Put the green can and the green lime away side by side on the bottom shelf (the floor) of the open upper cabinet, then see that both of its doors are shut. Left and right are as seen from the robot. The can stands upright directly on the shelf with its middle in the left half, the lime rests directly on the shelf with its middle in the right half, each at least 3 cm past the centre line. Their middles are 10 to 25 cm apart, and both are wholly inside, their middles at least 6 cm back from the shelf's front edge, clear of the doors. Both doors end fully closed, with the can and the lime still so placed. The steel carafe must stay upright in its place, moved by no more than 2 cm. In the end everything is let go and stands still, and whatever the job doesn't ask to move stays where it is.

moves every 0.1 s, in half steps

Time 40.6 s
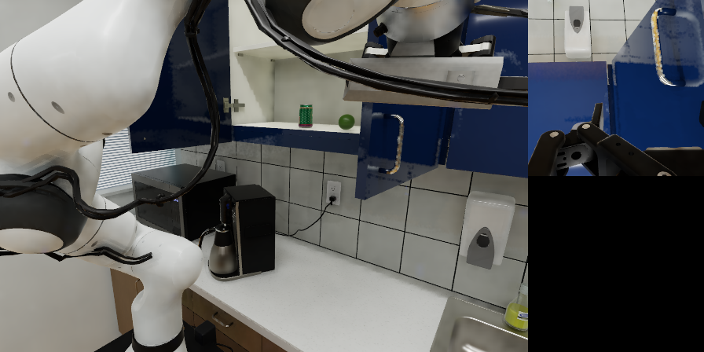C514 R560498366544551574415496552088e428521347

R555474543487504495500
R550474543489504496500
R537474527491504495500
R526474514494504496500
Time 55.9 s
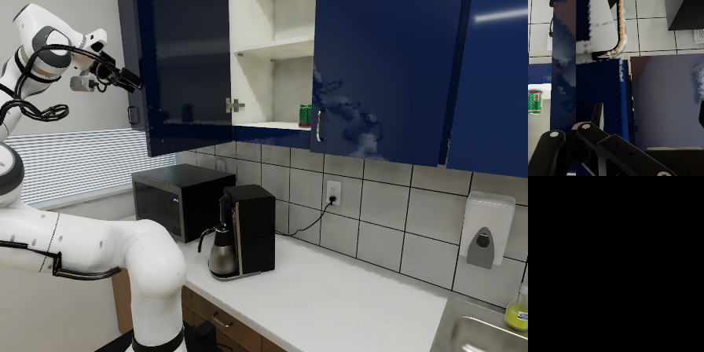C514 R400492509554554565424498565088e373537377

R656524438497502493500
R658526446497502493500
R656528455495502494500
R655528464495502494500
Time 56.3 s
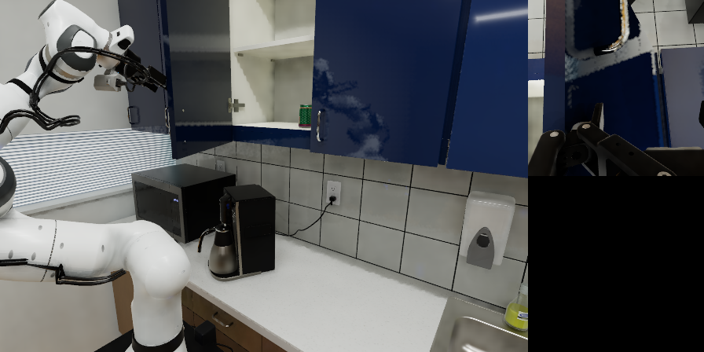C514 R424492500554553566424498565088e376538369

R656528475495502494500
R654528485493500494500
R654528496493500494500
R653528507491498495500
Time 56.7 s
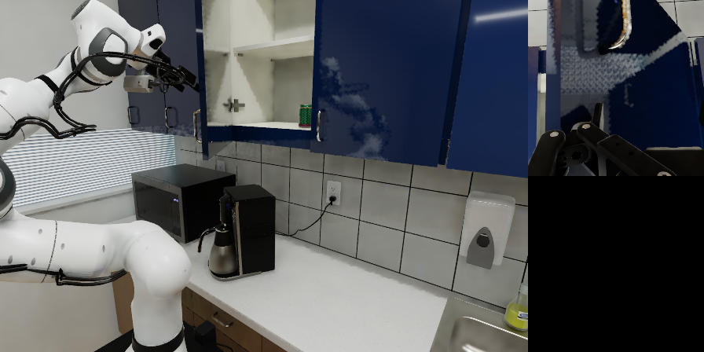C514 R444492496555551566425498566088e378537367

R651528523490498498500
R651528537490498498500
R650526550490498498500
R651526561488498499500
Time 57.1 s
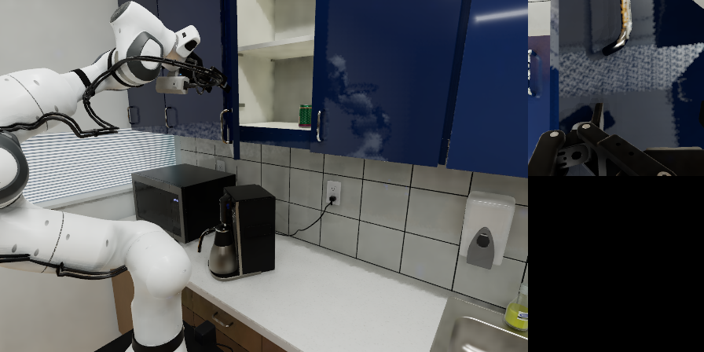C514 R470492497556550566425497566088e384529369

R648526573488498499500
R646524583488496499500
R642520594488496499500
R637516602488496499500
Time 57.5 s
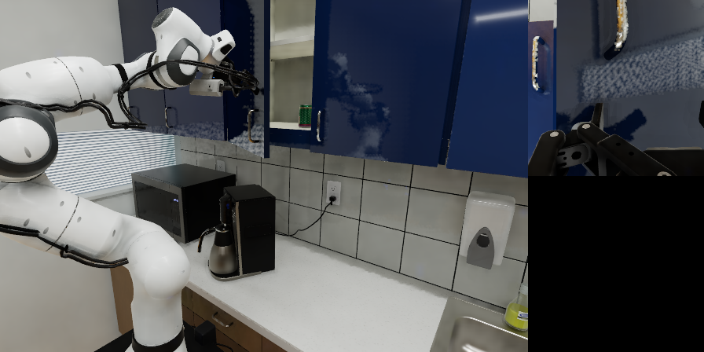C514 R492493503556551566425498566088e393518377

R631514614488496499500
R625514623490496498500
R610514626490494498500
R595514626491494500500
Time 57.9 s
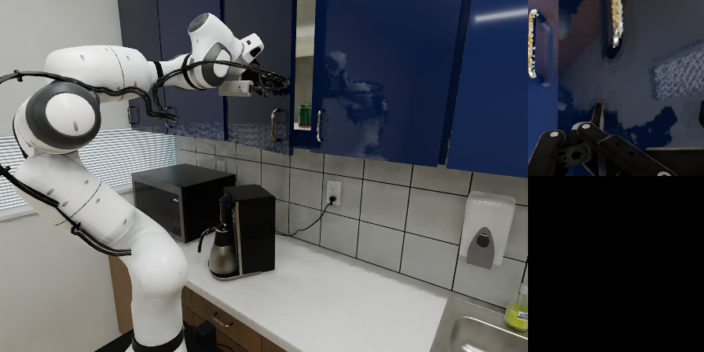C514 R511493514557551565425498567088e405508388

R575514617491494500500
R561514610491494500500
R541514595491494500500
R527514584493494499500
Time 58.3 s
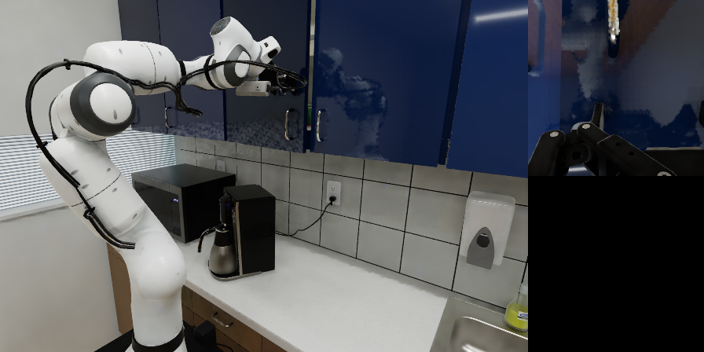C514 R523493524556551565425499566088e416504397

R514514573494494501500
R503516565494494501500
R495518557494494501500
R494520553494496501500
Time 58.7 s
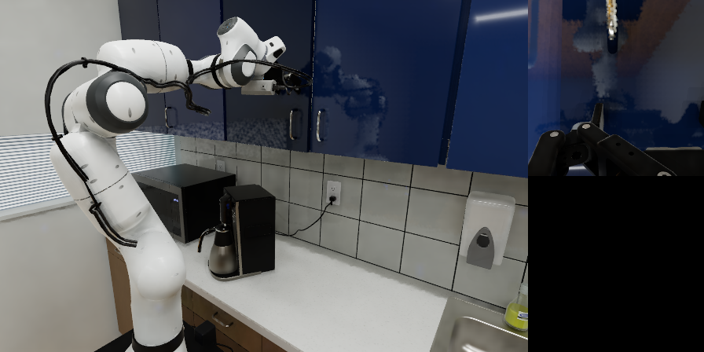C514 R526492527556551565425499566088e420503400

R489522549494496501500
R488524545494496501500
R485524544494496501500
R484524542494496501500
R484524542494496501500
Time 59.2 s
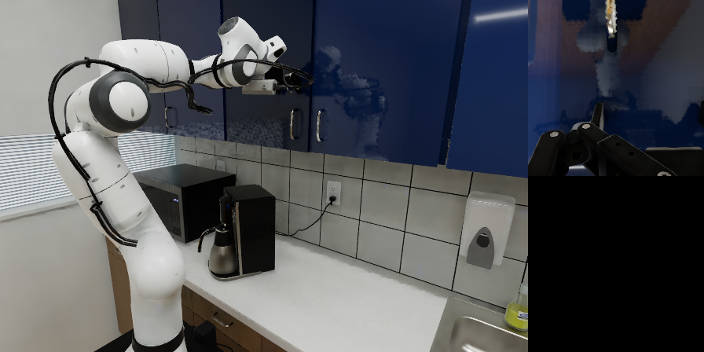C514 R526492528556551565424500565088e421502400

R486524542494496501500
R488522536495498502500
R494516525
R499506512
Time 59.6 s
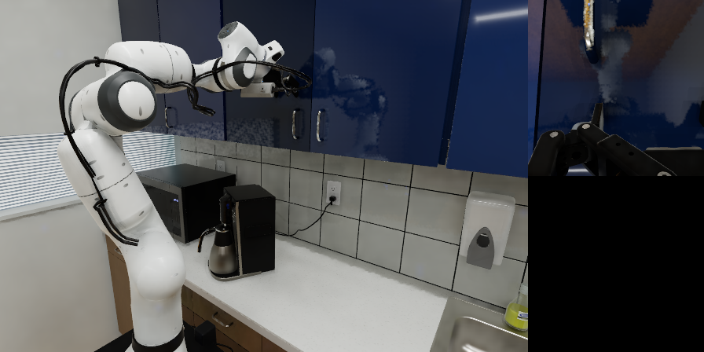C514 R524495533555553565423501564088e423502402

hold
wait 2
R488490488
R476480471
R453462445
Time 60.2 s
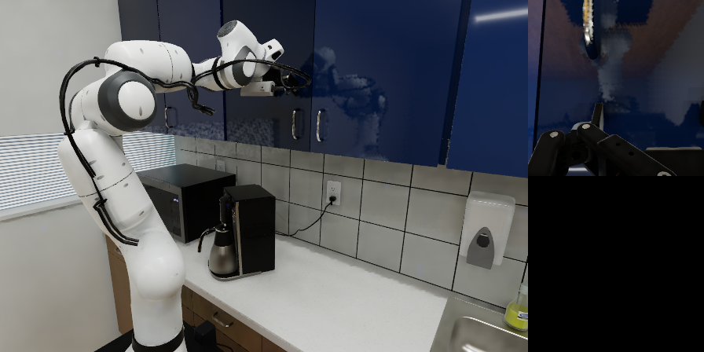C514 R524494533555553565423501564088e423502402

R430450418
R423450408
R422456410
R441480434
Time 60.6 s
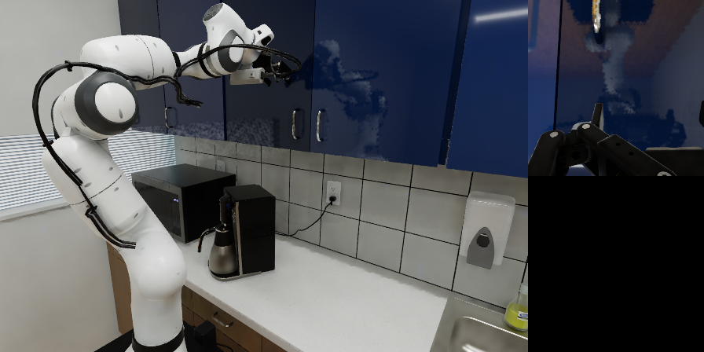C514 R516484523557552564425502566088e416504397

R462502456
R479518472500496504500
R487524482498496505500
R488520483500496504500
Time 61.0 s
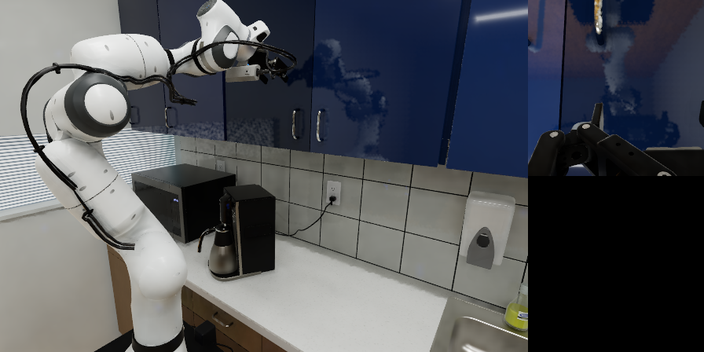C514 R514484521557552563425502566088e413505395

R486516484500494504500
R486510484
R489506485
R491504489
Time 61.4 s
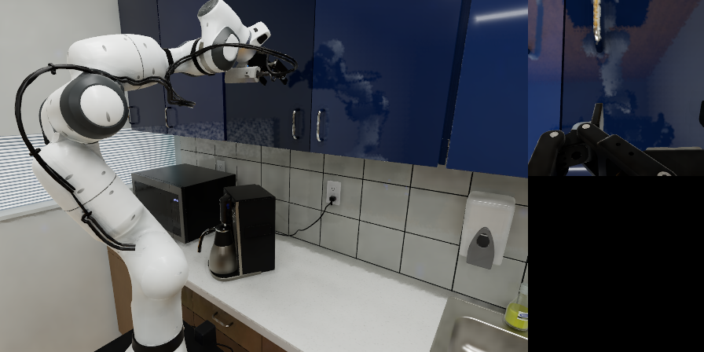C514 R513485519555553565423500564088e413505393

R495502494
hold
hold
R503500503
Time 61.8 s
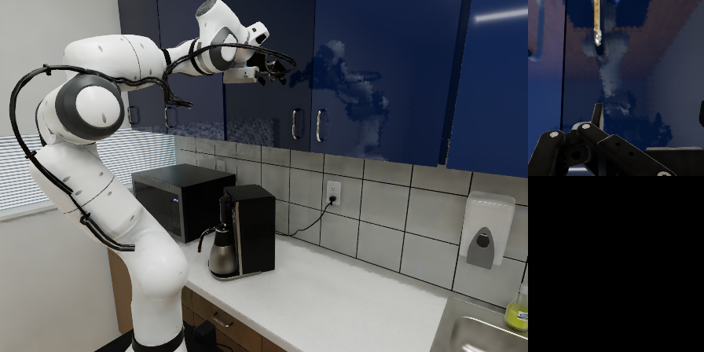C514 R512485518554553565423501564088e412505392

R504500505
R504498505
R504498505
R504498505
R504498505
R503498503
R502496504
R501494502
R501494502
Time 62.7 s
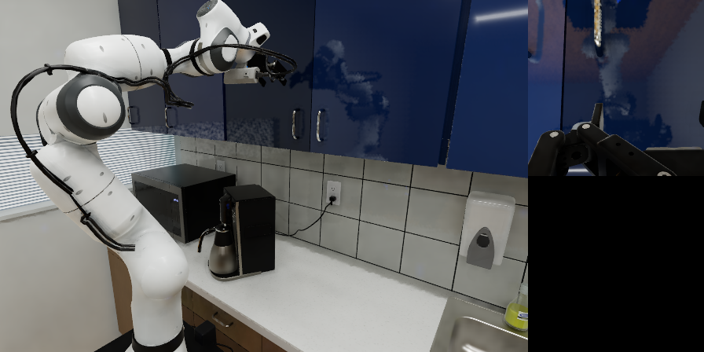C514 R512486519554554565423501564088e412505392

R501494502
R501496502
hold
hold
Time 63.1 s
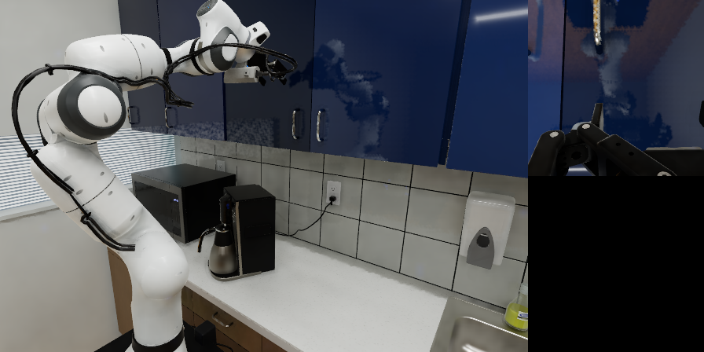C514 R512485519554553565423501564088e412505392

hold
hold
hold
hold
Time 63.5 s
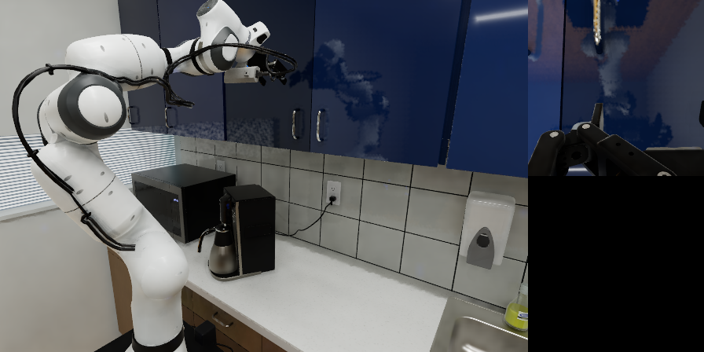C514 R512485519554553565423501564088e412505392

hold
hold
hold
hold
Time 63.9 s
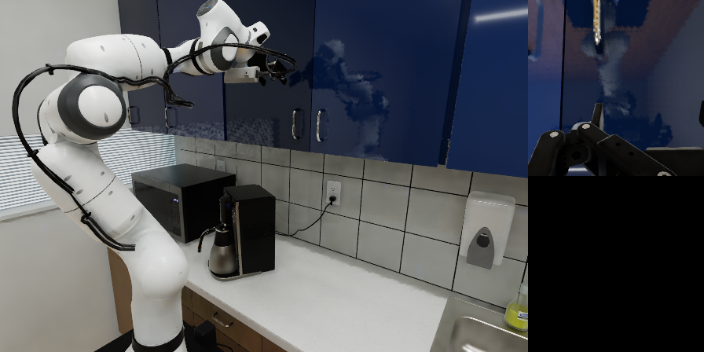C514 R512485519554553565423501564088e412505392

hold
hold
hold
hold
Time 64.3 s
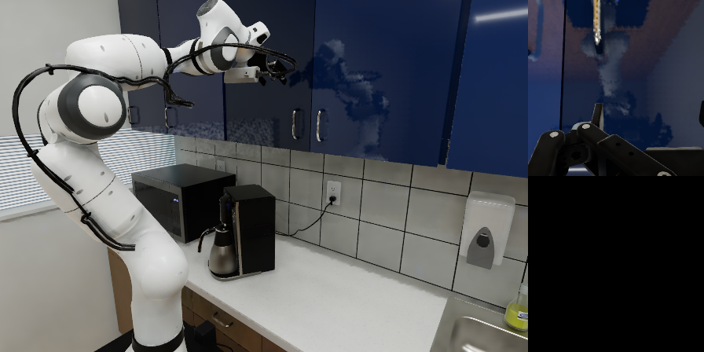C514 R512485519554553565423501564088e412505392

done
